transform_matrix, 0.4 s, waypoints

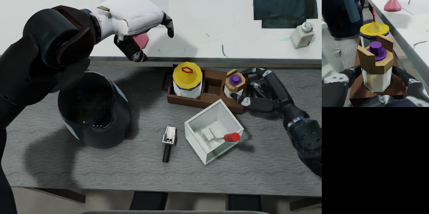R 482 -93 -10, 18 93 -33, 98 -21 -4, 41, tips -1 95 168, -4 157 182, -10 98 117, -31 99 119, -48 100 120. L 480 76 191, -12 -13 -98, 71 -71 0, 58, tips -8 103 160, -6 181 166, 8 110 110, 33 113 109, 41 115 111. Camera 148 -3 849, 31 9 -95, 5 -100 -8
right matrix: 0.107 0.977 0.184 0.482 0.311 -0.209 0.927 -0.093 0.944 -0.042 -0.326 -0.010; gripper: 0.041; thumb: -0.001 0.095 0.168; index: -0.004 0.157 0.182; middle: -0.010 0.098 0.117; ring: -0.031 0.099 0.119; little: -0.048 0.100 0.120
left matrix: 0.696 0.707 -0.123 0.480 0.696 -0.707 -0.127 0.076 -0.177 0.003 -0.984 0.191; gripper: 0.058; thumb: -0.008 0.103 0.160; index: -0.006 0.181 0.166; middle: 0.008 0.110 0.110; ring: 0.033 0.113 0.109; little: 0.041 0.115 0.111

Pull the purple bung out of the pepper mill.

right matrix: 0.113 0.977 0.179 0.482 0.313 -0.206 0.927 -0.095 0.943 -0.049 -0.329 -0.016; gripper: 0.000; thumb: -0.001 0.095 0.169
left matrix: 0.697 0.707 -0.123 0.480 0.695 -0.708 -0.128 0.076 -0.178 0.004 -0.984 0.191; gripper: 0.063
